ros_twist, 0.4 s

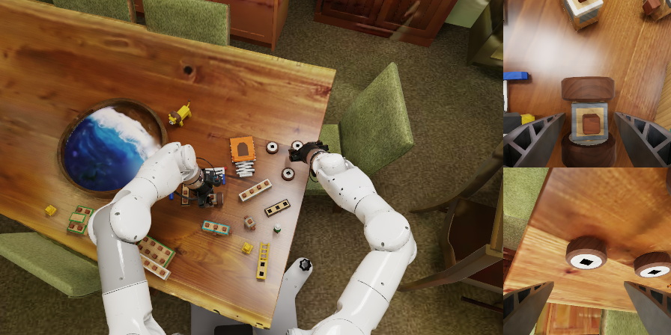R 685 -244 58, 68 20 -71, -29 96 0, 70. L 494 103 35, -10 -27 -96, -99 -1 11, 49. Camera 55 -39 1285, 41 -1 -91, -4 -100 -1

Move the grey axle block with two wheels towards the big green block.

right_twist: {linear: {x: 0.000, y: 0.000, z: 0.000}, angular: {x: 0.00, y: 0.00, z: 0.00}}
right_gripper: {position: 0.069}
left_twist: {linear: {x: -0.002, y: -0.001, z: -0.002}, angular: {x: 0.00, y: 0.01, z: 0.00}}
left_gripper: {position: 0.019}
